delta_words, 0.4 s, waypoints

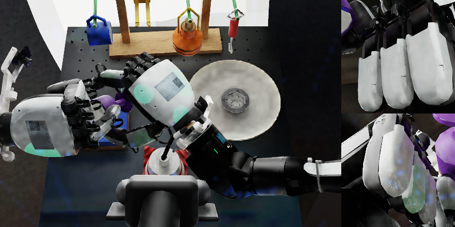R -112 650 370, -92 39 0, 26 62 -74, 65, tips 19 113 78, 23 24 87, 22 75 6, 41 72 -3, 58 70 -12. L -120 644 368, 60 72 35, 80 -48 -36, 43, tips 27 -105 79, 29 -40 86, 13 -78 8, 31 -76 -3, 47 -74 -13. Camera 859, -1 87 48, 100 1 0

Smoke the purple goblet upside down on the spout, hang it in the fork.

R left 1 cw 1 close 35t502489499i502512498m500500500 L up 1 away 1 tipaway 0 close 13t500500500i500500500m500500500l500500500
